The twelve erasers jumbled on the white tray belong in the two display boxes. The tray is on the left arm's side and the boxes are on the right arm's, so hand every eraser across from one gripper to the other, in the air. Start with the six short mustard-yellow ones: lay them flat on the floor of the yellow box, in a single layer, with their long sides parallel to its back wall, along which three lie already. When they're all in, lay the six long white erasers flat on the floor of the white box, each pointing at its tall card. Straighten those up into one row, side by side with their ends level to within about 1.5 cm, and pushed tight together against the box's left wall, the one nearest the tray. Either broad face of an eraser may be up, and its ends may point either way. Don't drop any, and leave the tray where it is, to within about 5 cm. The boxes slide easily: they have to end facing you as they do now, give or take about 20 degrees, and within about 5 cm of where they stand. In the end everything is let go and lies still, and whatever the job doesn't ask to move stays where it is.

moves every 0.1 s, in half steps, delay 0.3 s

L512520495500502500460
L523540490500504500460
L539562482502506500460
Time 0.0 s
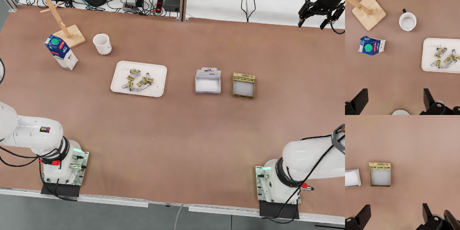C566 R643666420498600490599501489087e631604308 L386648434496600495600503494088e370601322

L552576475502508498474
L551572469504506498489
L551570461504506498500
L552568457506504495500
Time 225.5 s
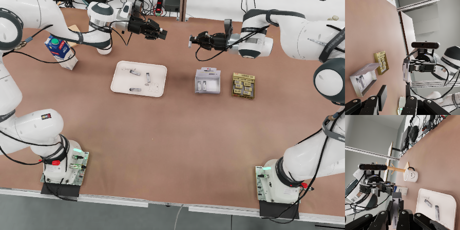C566 R525704436413535534541590512014e617612326 L490702441594528480525405482034e360629371

R548566457485500451490 L449574475500484560500
R546566458485500451490 L449572475502484560500
R544568458485502451490 L450570477502484560500
R544570458485502451490 L448566477503482558500
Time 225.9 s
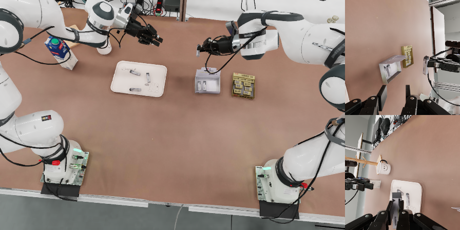C566 R535714430426561530564576504014e617609321 L484713438583553483551415486034e366621364

R542570456487502451490 L448562479503482558500
R544572456487500451490 L448560479503480556500
R544574458489502451490 L448558481505480556500
R544574458489502451490 L450556482505480554500
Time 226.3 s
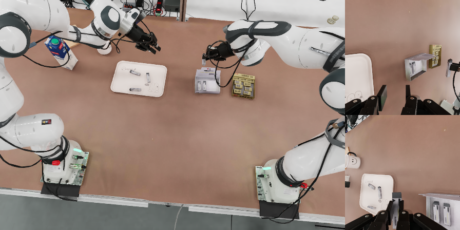C566 R542724426443578526581559499014e615609319 L480724435569571486571430491034e373618360

R543578462489502451490 L450554482507480552500
R541580464489502451490 L452552482507480552500
R533584471490502453490 L452550482507478550500
R526586478490502457490 L456544484506480546500
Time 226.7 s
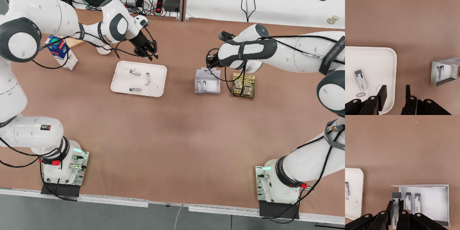C566 R551735419471593521595531495014e613609318 L475736432545589490589455500034e381617358

R517574488491500467490 L463530485505486534500
R506566499494500474490 L465524489505488530500
R501558508494500480490 L467522493504490526500
R497552514495500484490 L470522497502490524500
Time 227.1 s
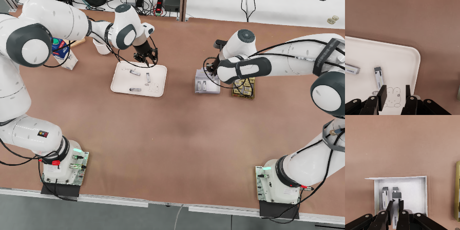C566 R556745413492598518599509493014e610610319 L470745429523597496597477508034e388618356

R495546514495500486490 L478520496502492522500
R495538516497498488490 L484514499501494516500
R495530514497498490490 L488512505501494514500
R495522514497500492490 L489512507501494514500
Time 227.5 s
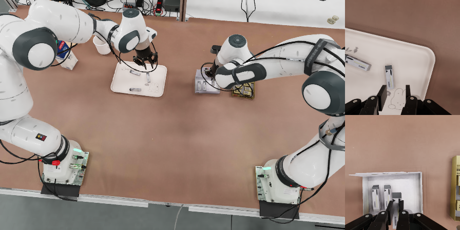C566 R557751413498599517600503493014e607612321 L467749427512599498599488513034e392618355

R495518512497500492490 L489514509501494516500
R497516512497500492490 L489516507503494516500
R497516512497498492490 L493512507503496514500
R497516510497498494490 L495506509503496510500
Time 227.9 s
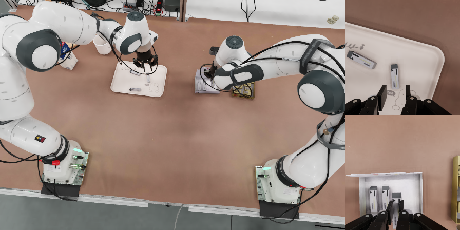C566 R557752413500599517600502493014e605613323 L465751426506600498599495515034e394619355

R495516511 L495500509501498506500
R495512509 L495496511
R499508506 L495496512
L495496511
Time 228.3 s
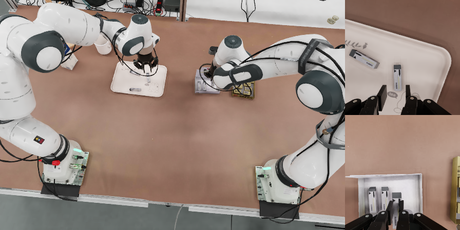C566 R557753414501599516600500493014e604614324 L465753426502600499599499517034e395620355

L497498508
R502494498 L498500504
R502494496 L500500502
R502494496
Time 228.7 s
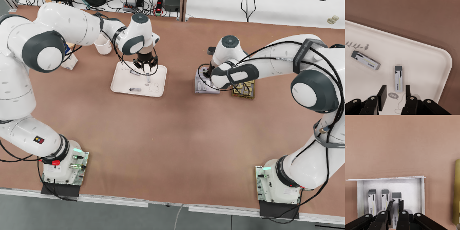C566 R556755415502599515600499493014e603615325 L464753427501600499598499518034e396620355

R502494496
R502496496
R502496496
R502496496
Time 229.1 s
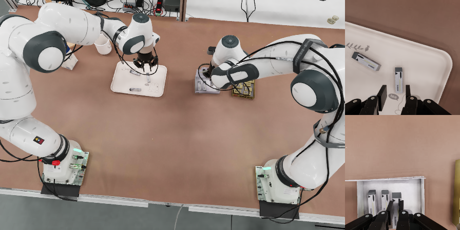C566 R556755415502599516600499493014e603615325 L464753427500600499598500517034e396621356

R502496496
R501512492504498498490 L499528510
R503526490508498497490 L498550520
R503534490510498497490 L498564526
R501548492508498499490 L504566524
R499556494506500499490 L510558517
R498552500 L511540511
R497548506 L513530507
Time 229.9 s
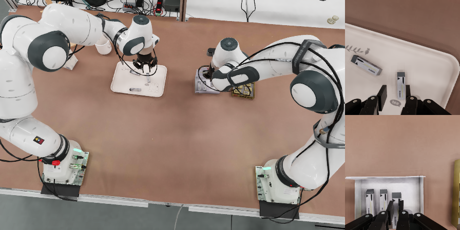C566 R557756414504598518600497495013e602616325 L462758429499600498598502518034e397623358

R497542506 L511522507
R495534509 L509516505
R493532509 L507512505
R491532511 L507512505
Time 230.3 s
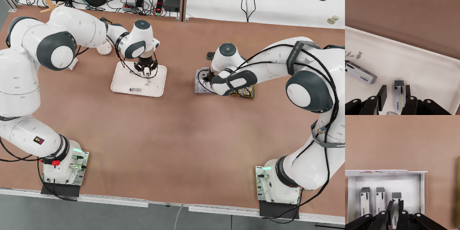C566 R557762413505598518600496495013e600617326 L463766430499600497598502517034e399628362

R491534511 L504510504
R489536511 L504510504
R489538513 L504510504
R489532513 L504508504
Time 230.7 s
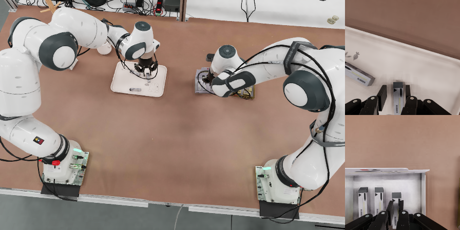C566 R557764412505598518600496495013e599618327 L463767430499600498598502517034e400628362

R489526515 L506506503
R489520515 L506504503
R490518517 L506502503
R492516517 L506502503
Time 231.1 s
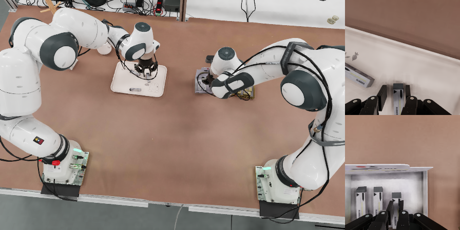C566 R557766412505598518600496495013e598619328 L463768430499600498598502517034e400629363

R491518515 L504502504
R493518513 L502502502
R495514509
R497508506
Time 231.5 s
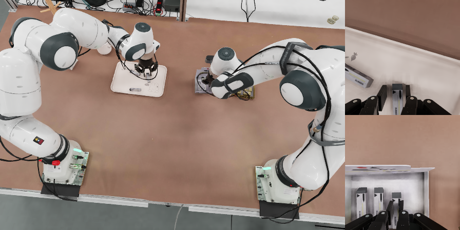C566 R557767413504598519600497495013e598620329 L463769430499600498598501517034e400629363

L498500496
L498500496
L498500496
L498498496
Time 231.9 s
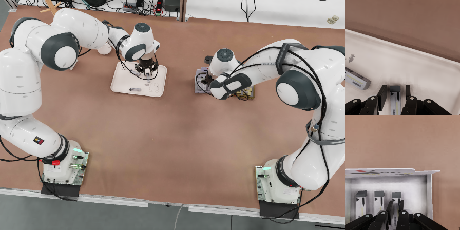C566 R556768414504598520600497495014e596621330 L464769431500600499598500518034e400629363

L498498496
L498498498
L498496498
L498496498
L498496498
L498496498
R502500498500500500514 L498496498502500500466
L498496498502500500466
L498496498500500500467
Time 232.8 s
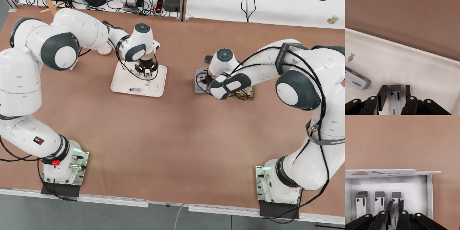C566 R556768414504598520600497495014e596622330 L463769430500600499598500517034e400629363

R502500498500500500495 L498494498500500500483
R500500496500500500490 L498494498500500500485
R500498498500500500491 L498494498500500500485
R500496498 L498496498500500500485
